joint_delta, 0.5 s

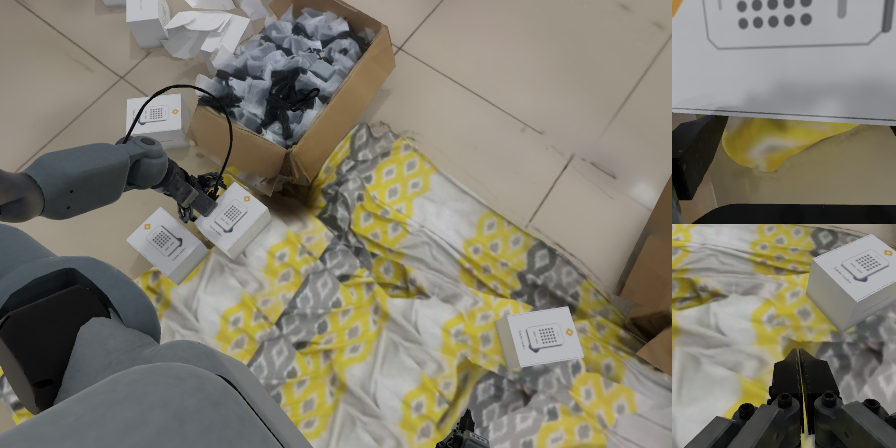R joints -107 61 21 121 10 -19 -2, 311 -169 214, 72 28 -63, 43 -90 8, 3. L joints 95 -26 -24 -73 17 -13 31, 229 570 61, 25 -10 -96, -96 -12 -24, 97. Camera 137 10 1181, 24 26 -93, 74 -67 0

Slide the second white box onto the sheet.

R574437453479460461437497 L526476492402483596506499
